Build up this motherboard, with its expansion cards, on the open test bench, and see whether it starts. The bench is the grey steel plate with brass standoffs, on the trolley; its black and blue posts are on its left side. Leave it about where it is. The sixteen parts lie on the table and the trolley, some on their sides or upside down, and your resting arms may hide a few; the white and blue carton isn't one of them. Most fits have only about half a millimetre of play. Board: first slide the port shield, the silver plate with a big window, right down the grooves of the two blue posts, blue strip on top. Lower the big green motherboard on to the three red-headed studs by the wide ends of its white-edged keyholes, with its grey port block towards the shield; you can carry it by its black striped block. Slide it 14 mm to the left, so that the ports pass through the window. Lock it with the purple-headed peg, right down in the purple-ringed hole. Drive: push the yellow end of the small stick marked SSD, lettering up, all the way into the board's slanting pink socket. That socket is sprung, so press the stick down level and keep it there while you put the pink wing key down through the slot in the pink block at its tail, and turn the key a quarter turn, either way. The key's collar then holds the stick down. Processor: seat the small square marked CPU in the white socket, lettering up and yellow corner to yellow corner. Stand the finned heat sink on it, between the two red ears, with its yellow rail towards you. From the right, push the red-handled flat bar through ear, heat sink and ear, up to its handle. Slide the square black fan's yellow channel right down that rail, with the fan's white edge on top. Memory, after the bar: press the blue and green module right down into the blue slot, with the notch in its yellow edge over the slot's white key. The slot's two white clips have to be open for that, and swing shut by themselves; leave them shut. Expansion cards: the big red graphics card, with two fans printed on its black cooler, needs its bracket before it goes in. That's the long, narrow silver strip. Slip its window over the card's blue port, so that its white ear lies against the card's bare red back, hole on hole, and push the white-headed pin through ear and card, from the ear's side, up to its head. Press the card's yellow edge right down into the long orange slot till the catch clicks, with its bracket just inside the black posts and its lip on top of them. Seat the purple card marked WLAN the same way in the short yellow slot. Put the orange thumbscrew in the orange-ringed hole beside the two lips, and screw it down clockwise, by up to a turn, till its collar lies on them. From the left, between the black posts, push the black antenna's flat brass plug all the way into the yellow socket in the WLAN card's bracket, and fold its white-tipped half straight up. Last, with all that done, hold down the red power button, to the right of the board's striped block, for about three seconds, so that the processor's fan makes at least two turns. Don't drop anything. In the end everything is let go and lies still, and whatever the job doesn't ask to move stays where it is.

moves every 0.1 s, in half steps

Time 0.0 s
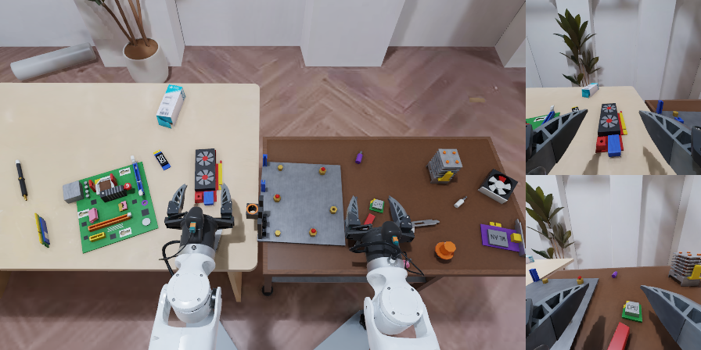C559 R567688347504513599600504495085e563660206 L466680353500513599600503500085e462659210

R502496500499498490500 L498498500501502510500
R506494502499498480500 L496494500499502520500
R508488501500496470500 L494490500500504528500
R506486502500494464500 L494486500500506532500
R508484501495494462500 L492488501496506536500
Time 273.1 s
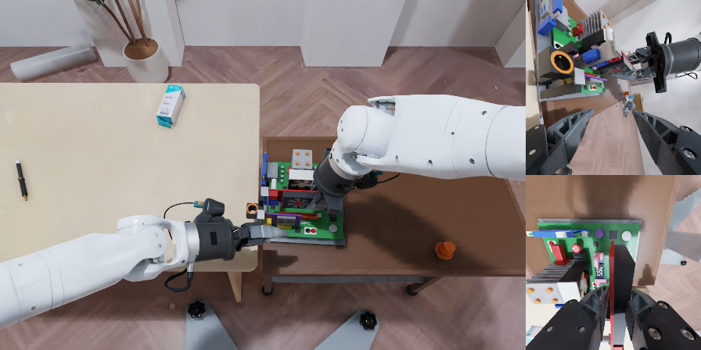C559 R526675338473596502494500400018e583564289 L507671317590537522541410483066e400602261

R494516500
R496522500
R498526500
R498526500
R500526500
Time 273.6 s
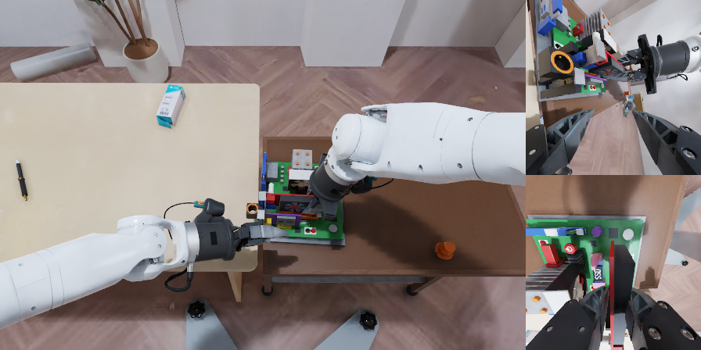C559 R525680338473596502494500400018e582567291 L507671317590537522541410483066e400602261

R500522500
R500518500
R500516500
R500516500
R500516500
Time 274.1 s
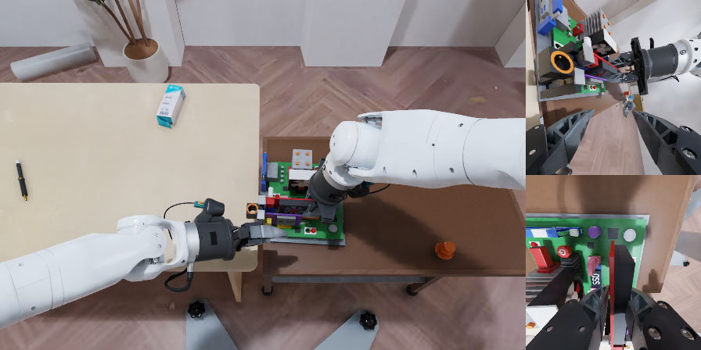C559 R525685338473596502494500400018e581571292 L507671317590537522541410483066e400602261

R500512500
R502506500
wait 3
R502504500
R502506500500502498490
R500506500
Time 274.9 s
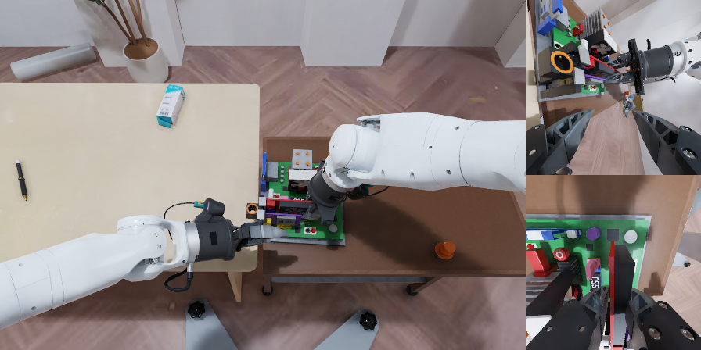C559 R525686338474596502493500400018e581572293 L507671317590537522541410483066e400602261

R500506500
R500506502
R500506502
R500506500
hold
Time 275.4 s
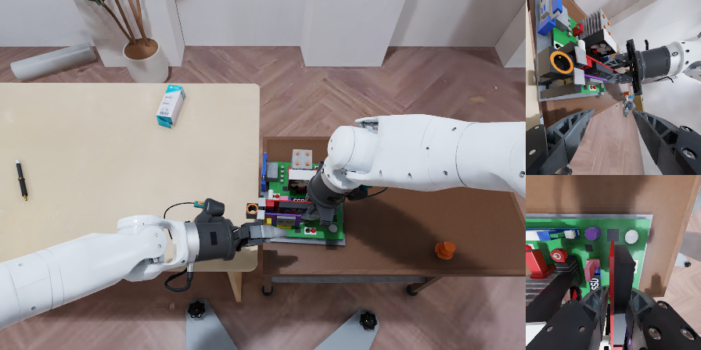C559 R525688338474597502493500400018e581573293 L507671317590537522541410483066e400602261

hold
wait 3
R500506500
R500512500
R500512498
R500506498
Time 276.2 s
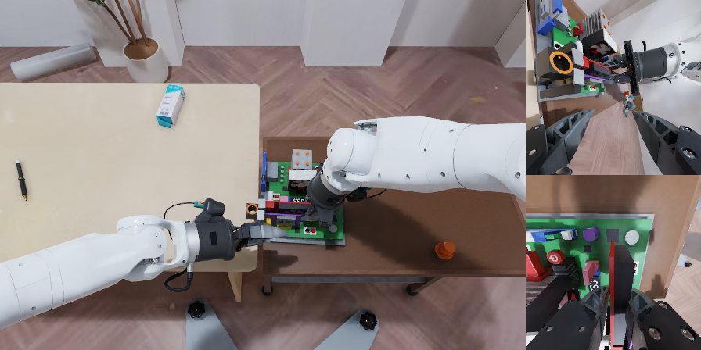C559 R525689338474597502493500400018e580573293 L507671317590537522541410483066e400602261

R500504500
R500504500
R500504500
R500504498
R500504498
R500504500
R500504500
R500504498
R500504498
R500504500
R500504500
R500504498
R500504498
R500504500
R500502500500500500514
R500500498500500500509
R506480498500500500507
R510458499
R514444505
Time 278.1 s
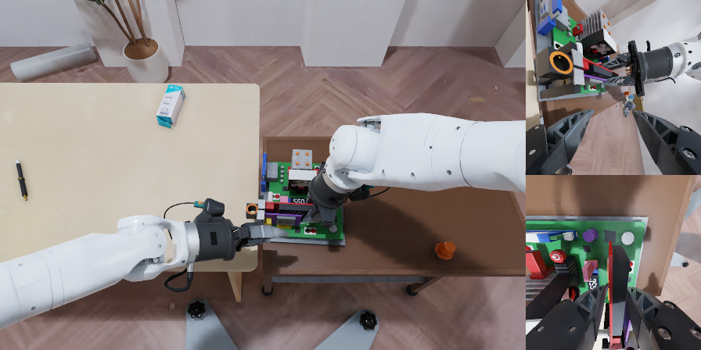C559 R526685337474597501493499400026e582571292 L507671317590537522541410483066e400602261

R514442505
R520442501
R526442500
R546456493
R563470486504504502500
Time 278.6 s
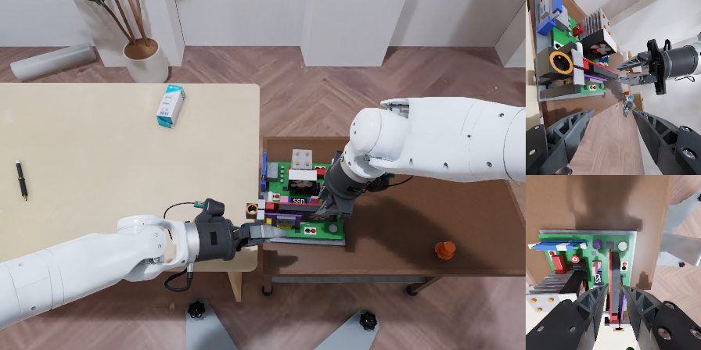C559 R534674336474597502493500400026e588562286 L507671317590537522541410483066e400602261

R565476482
R565482480504512506513
R565486480509520509513
R563490478509522511508
R561490478509520511500e578504439
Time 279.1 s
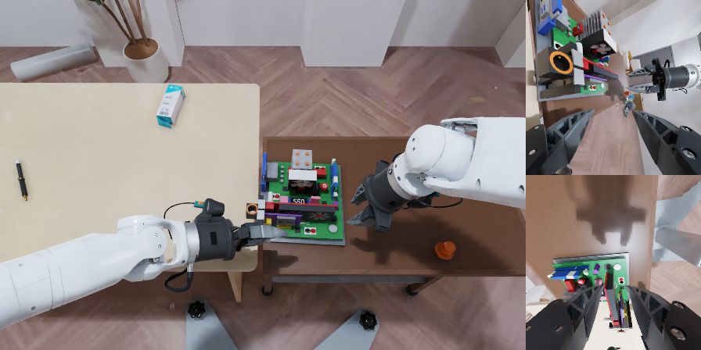C559 R550672330469594511480504402039e604559275 L507671317590537522541410483066e400602261

R565494478509520511500
R567496476509520511500
R539494485505512508500
R539494485505512510500
R555496482509516511500
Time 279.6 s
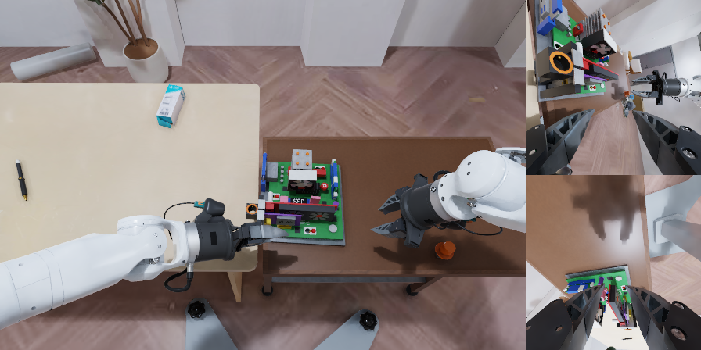C559 R564672325463591521466507406039e619562262 L507671317590537522541410483066e400602261

R569500477507520512500
R539496487505512508500
R539498489505512510500
R553500482507514514500
R569504477507520516500
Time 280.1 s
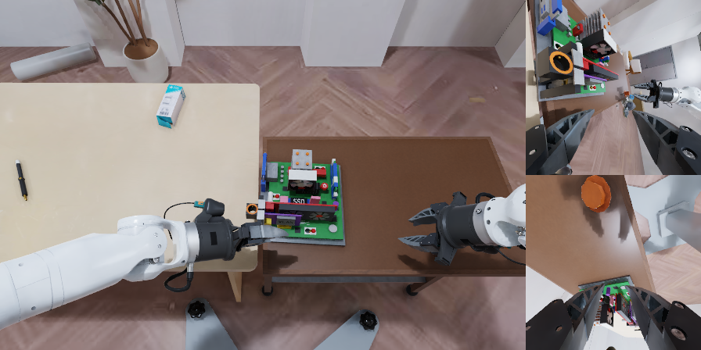C559 R578674320458586529453507412039e629568246 L507671317590537522541410483066e400602261

R539498489507512510500
R538500491507512510500
R553502486507516514500
R567508482507520516500
R542502493505512510500
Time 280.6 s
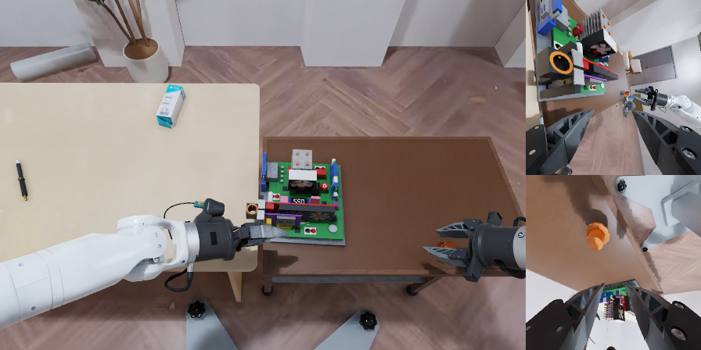C559 R591676315454580539442506419039e633572233 L507671317590537522541410483066e400602261

R544504491505512512500
R553506488507518518500
R561514484505518514500
R553514488505512510500
R546514493503508508500
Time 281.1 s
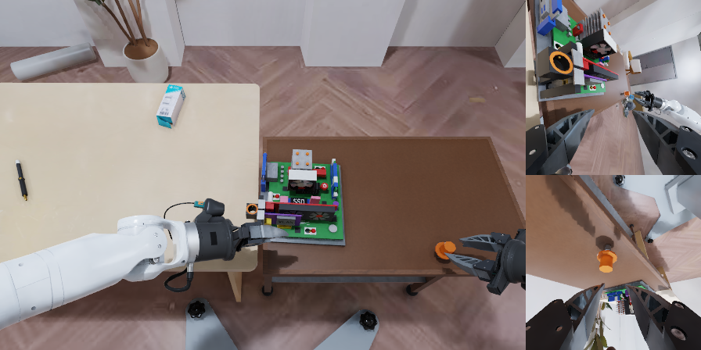C559 R603679312450573547432501427039e633573230 L507671317590537522541410483066e400602261

R538514493502508506500
R530512496502506506500e502508504
R520510495
R508516501
R498516506
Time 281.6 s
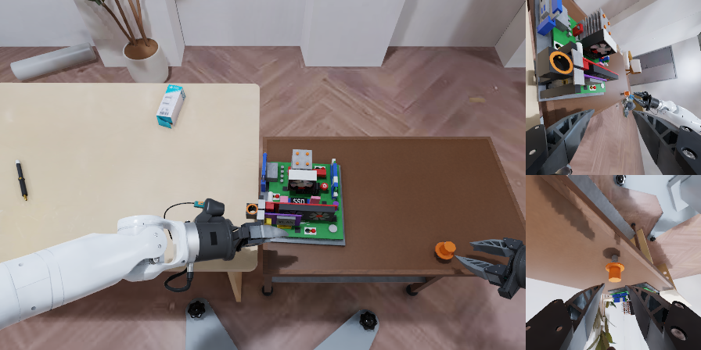C559 R609682312450571550430500429039e634576230 L507671317590537522541410483066e400602261

R496516506
R496514506
R496514506
R496514506
R498510506
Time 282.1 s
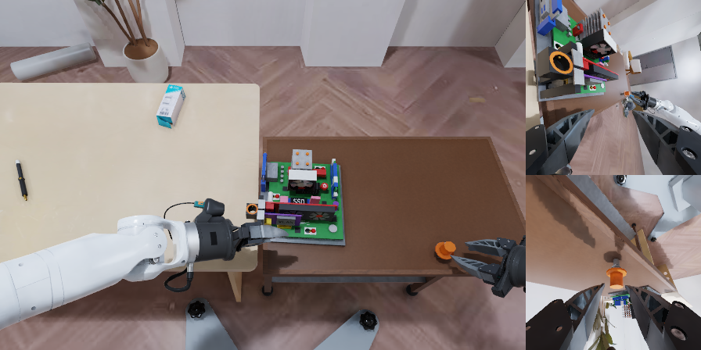C559 R608685313450571550430500429039e635582229 L507671317590537522541410483066e400602261

R498504504
hold
hold
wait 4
R490512507
R483522513
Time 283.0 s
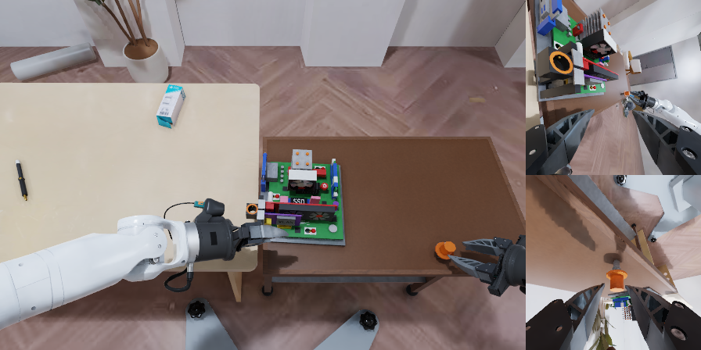C559 R607688314450571549430500428039e635586228 L507671317590537522541410483066e400602261

R487514511
R491510513
R491514513
R487512515
R493504513
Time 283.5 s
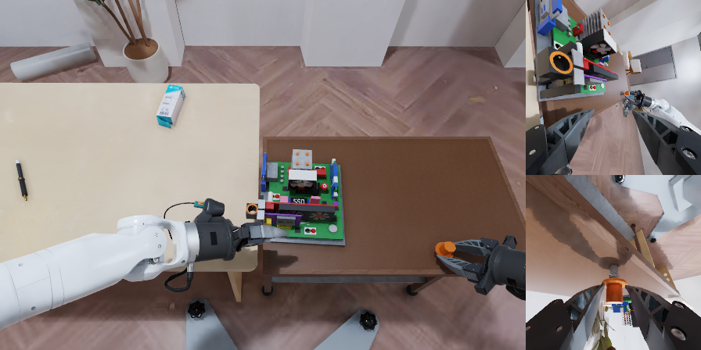C559 R604692315449571549430499429039e636596224 L507671317590537522541410483066e400602261

R495498516
R495502514
R493500515
R495498514
R495500514
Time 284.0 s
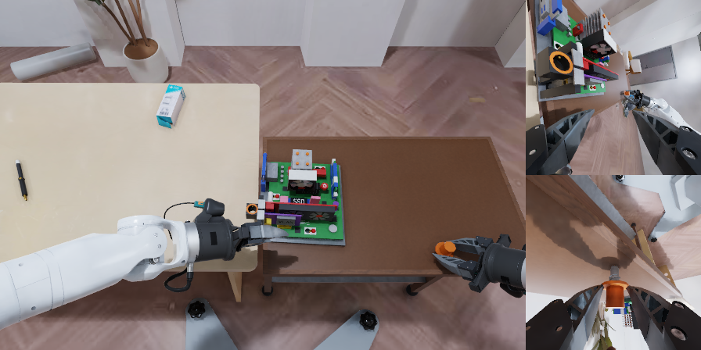C559 R603694317449571549430499429039e635601223 L507671317590537522541410483066e400602261

R495500512
R497496510504502500460
R500494506502502500460
R498496502500500500468
R498498500500500500468
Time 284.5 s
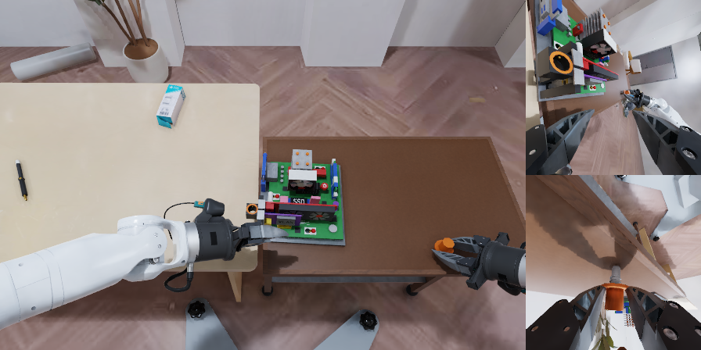C559 R603694318450571550429500430032e635603223 L507671317590537522541410483066e400602261

R498498502502500500468
hold
hold
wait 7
R500500500500500500514
R500500500500500500506
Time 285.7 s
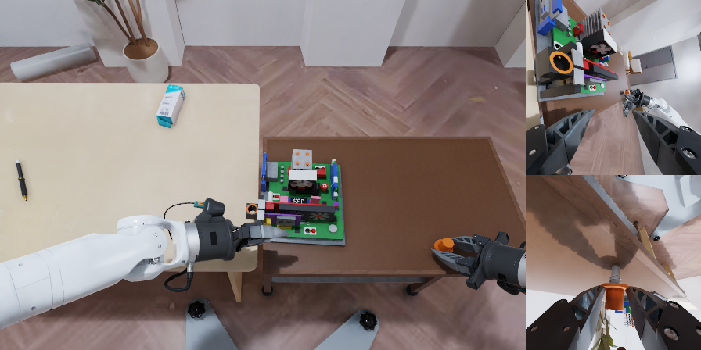C559 R603694319450570551429501429036e635602223 L507671317590537522541410483066e400602261

hold
hold
hold
hold
hold
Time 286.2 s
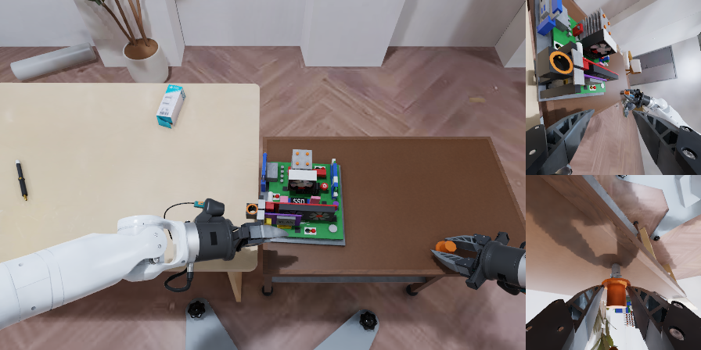C559 R603694319450570551429501429038e635602223 L507671317590537522541410483066e400602261

R500496500
R500492500
R500490500
R500490500
R500494500
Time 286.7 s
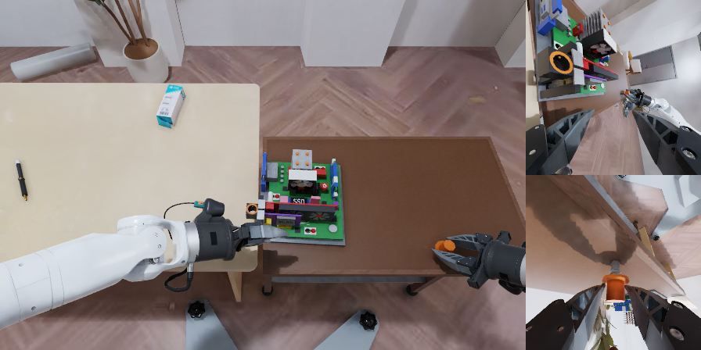C559 R603692319450570551429501430038e635600223 L507671317590537522541410483066e400602261

hold
hold
hold
hold
R500500500500500500462
R500500500500500500462
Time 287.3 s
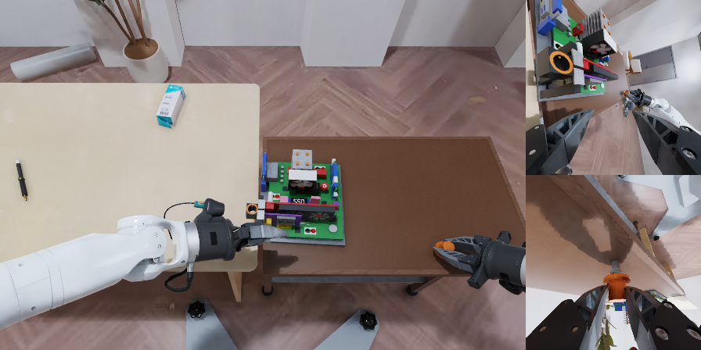C559 R603692318450570551429501429024e635599224 L507671317590537522541410483066e400601260

R500500500500500500476
R500500500500500500476
R500500500500500500476
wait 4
R500480500 L474500502506502506500
R500460500 L448500501513504509500
R488454501 L432498505517504509500
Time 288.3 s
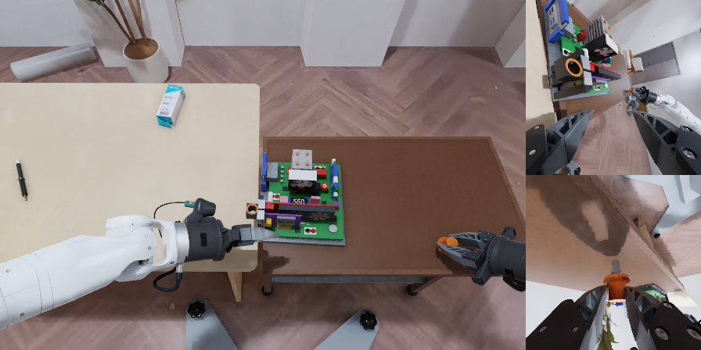C559 R602686319450570552428501430024e636591226 L500671317589539522544413477066e398600257

R474458500496500498490 L428500505517504509500
R468460500 L430502505517504509500
R456462507 L430500505517504509500
R445464512500500500490e493462518 L428500505515506511500
R433462513e493466518 L424500505517506511500
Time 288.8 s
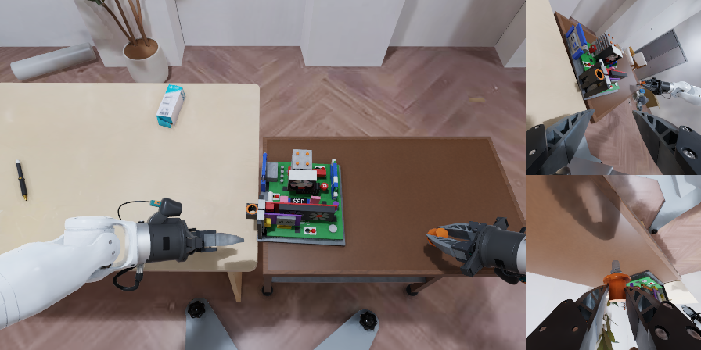C559 R591677321451570551428499431024e635579231 L483671317587543522549422461066e395596248

R432472509 L426500507517506509500
R430474509500500502490 L426500509517504509500
R431474511 L430498509517504511500
R428476509e499500516 L440498506513504509500
R427476511498500502490e498498524 L452498507510504505500
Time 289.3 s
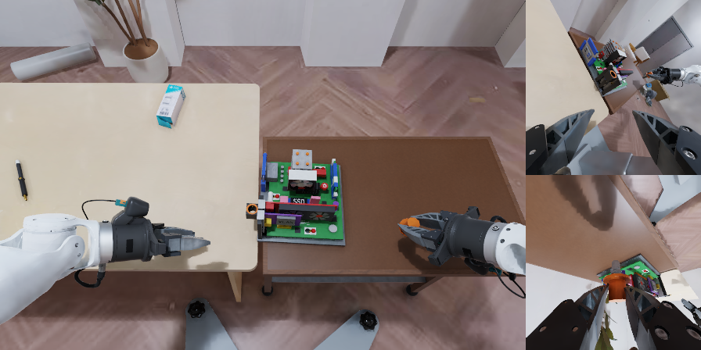C559 R574670324451570552427499432024e634578234 L466671317585547523552431449066e394594242

R428480509 L454500507510504505500
R428480509 L472500506506500504500
R428482507500500500490 L488498505
R428484507 L500496502
R426486507
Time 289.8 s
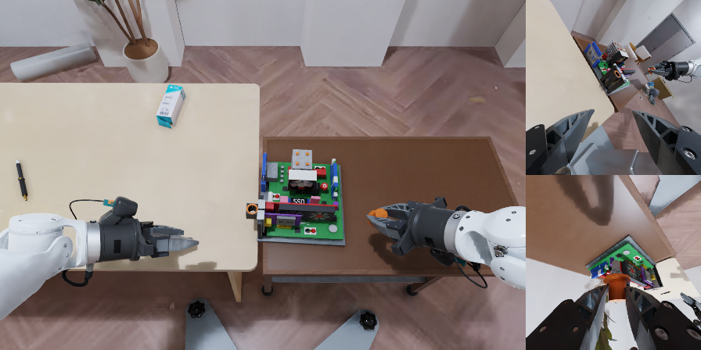C559 R557665327451570552426498433024e631575244 L462671317584548524553434446066e394593240

R426486509498498500490
R426486507
R426486509500500500490
R426486509
R426486507
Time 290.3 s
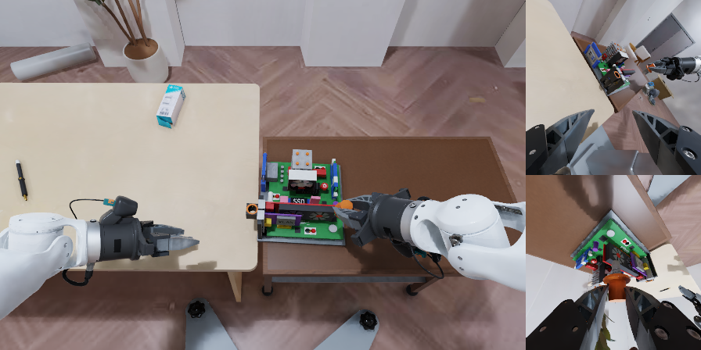C559 R539661330452571552425498434024e624570259 L462671318584548525553434446066e394593240

R426486509e467498552
R427488511e465502552
R427490511500500502490
R429490513
R427490513
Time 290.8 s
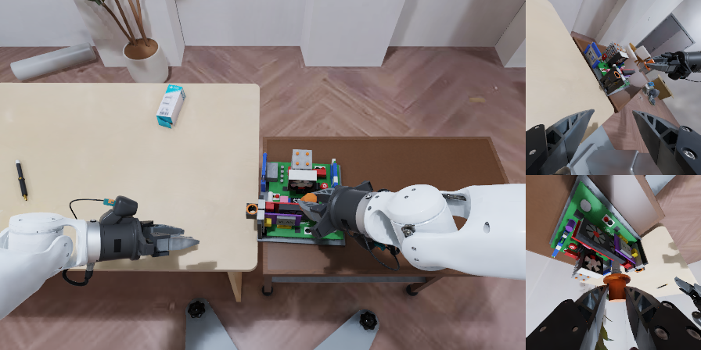C559 R521658333452570552425497434024e613569273 L462671318584548525553434446066e394593240

R427490513
R427494513500500500490
R427496513
R427496515500500502490
R435504514e454522537
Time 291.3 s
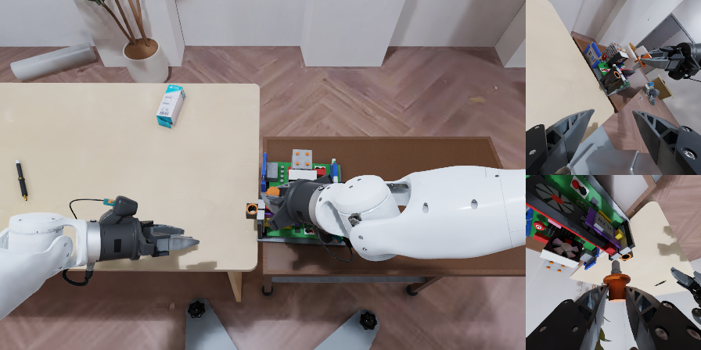C559 R503657336451570552425496434024e600570284 L462671318584548525553434446066e394593240

R447510512500502502490e462526531
R456514507
R464510506
R476506508
R488510507498502500490
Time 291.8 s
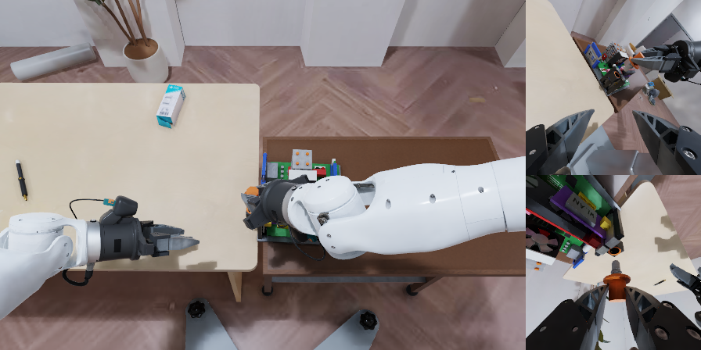C559 R494660337451570552424495435024e593574289 L462671318584548525553434446066e394593240

R496516504
R500516504
R502516504
R502516504
R500516502
